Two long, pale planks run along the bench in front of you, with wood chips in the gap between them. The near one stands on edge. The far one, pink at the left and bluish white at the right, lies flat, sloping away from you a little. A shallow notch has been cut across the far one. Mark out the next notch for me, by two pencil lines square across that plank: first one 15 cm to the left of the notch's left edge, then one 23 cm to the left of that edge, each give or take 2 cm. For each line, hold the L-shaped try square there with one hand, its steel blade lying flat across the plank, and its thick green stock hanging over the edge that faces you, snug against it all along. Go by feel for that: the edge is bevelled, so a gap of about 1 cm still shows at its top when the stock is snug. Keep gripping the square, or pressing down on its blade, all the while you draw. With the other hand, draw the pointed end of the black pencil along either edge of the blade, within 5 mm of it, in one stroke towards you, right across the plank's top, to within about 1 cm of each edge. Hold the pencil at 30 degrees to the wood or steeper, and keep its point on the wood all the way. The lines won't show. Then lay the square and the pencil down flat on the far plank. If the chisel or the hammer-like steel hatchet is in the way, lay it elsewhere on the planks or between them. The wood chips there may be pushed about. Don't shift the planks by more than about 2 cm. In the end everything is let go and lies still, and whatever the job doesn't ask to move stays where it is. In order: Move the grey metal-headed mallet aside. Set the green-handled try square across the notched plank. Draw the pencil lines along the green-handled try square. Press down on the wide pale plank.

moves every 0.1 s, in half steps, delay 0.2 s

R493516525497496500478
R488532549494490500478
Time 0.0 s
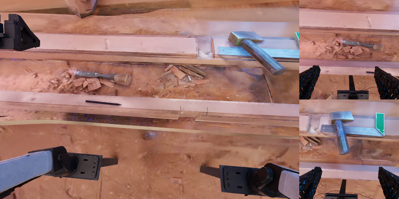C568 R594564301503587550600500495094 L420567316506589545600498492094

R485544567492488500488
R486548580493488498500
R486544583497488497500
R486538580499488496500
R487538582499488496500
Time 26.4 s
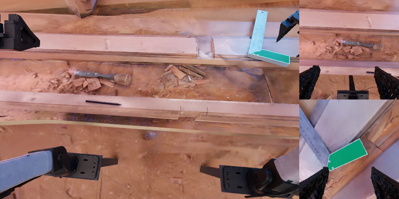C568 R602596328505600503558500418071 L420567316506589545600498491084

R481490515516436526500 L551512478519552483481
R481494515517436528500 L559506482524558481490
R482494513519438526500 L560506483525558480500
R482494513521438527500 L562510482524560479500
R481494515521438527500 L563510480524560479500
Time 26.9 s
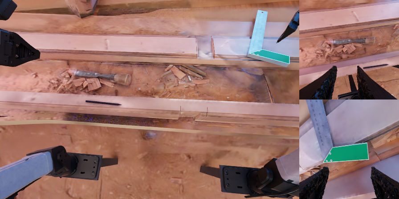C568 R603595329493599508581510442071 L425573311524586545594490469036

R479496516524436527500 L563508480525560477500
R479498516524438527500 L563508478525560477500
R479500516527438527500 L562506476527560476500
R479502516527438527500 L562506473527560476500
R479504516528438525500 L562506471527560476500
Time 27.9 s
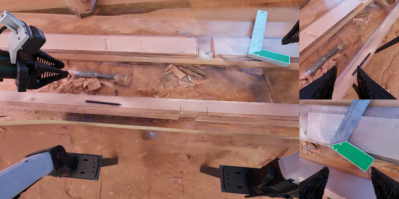C568 R603593329470594518595529507071 L442582305566568531551489415036

R479518516533442527500 L565514452511560471500
R479522516533444527500 L563512451509558471500
R479524516534444526500 L561512448507556469500
R479528516534446529500 L562510446506556471500
R481526517531454526500 L551518452501542475500
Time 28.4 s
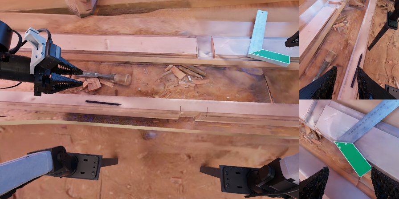C568 R603592330460589522587529541071 L451588301580559511517496401036

R483526520526462525500 L537522458498530477500
R483526520520470525500 L526522463494518481500
R483526520517476525500 L521518473492514483500
R485524519514482525500 L521514478494510484500
R486524518512484525500 L519512483495508486500
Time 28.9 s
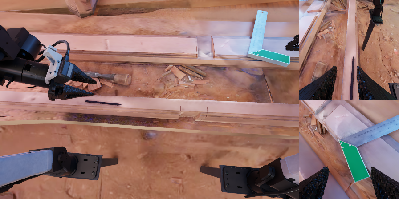C568 R602593330452584524574524563071 L457594296584553495493501400036

R488524516510486523500 L519510483495506486500
R488526516507490523500 L518504484494504487500
R488528516514480525500 L516498485491502487500
R486530518524470527500 L513492485489502488500
R489534518531462528500 L513492485489500488500
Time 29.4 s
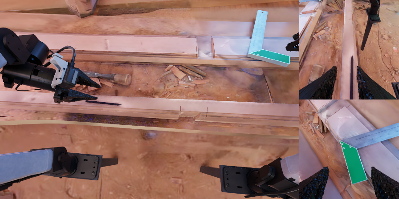C568 R602593330450583525568520570071 L459598295585552492488503401036

R486538518537458529500 L513490485488500489500
R485534516527468527500 L512490484488500489500
R485528516519480526500 L512490484488500489500
R485520519513488523500 L512490484488500489500
R486520518509494525500 L512490484488500489500
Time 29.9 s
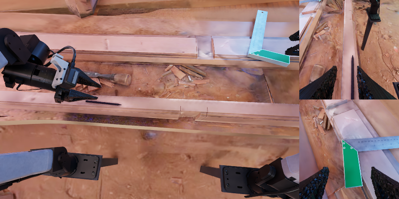C568 R602595330443578526553511584071 L459598296585552492488504401036

R488520516506496524500 L512490484488500489500
R488522516503498524500 L512490484488500489500
R488522516503498524500 L512490484488500489500
R489522515503500524500 L509492483488500492500
R489522515503500524500 L506494486490500495500
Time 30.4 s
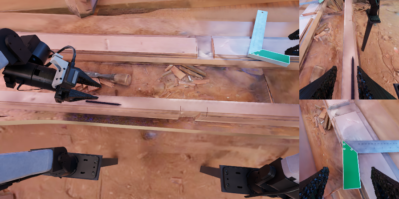C568 R602595330442577526550508586071 L459598296586550491488504401036

R489522515503500524500 L502496487490500498500
R489518518503500524500 L502498487490500498500
R491518519505500523500 L502498487490500498500
R491516517503500521500 L502498487490500498500
R492510515503500519500 L501496489490500498500
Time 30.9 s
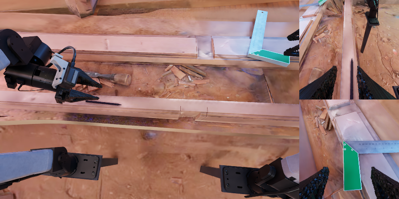C568 R601596330440576526549509586071 L460597295587548491488503401036

R491510514503500519500 L501496489492500500500
R491510514503500519500 L501496489492500500500
R491510514503500519500 L502496490493500498500
R491510514503500519500 L502496490493500498500
R491510514503500519500 L501496489493500498500
R492506512503500516500 L501496489492500500500
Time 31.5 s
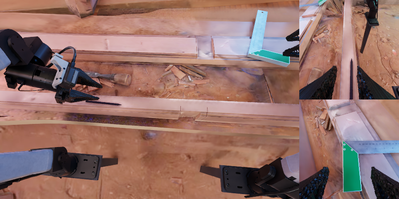C568 R601597331439575526549510587071 L460597295587548490488503401036

R492498510505500512500 L501496489492500500500
R494492505504500507500 L501496489492500500500
R494490503504500504500 L502496490492500500500
R494492503 L502496490492500500500
R496494501 L502498490492498500500
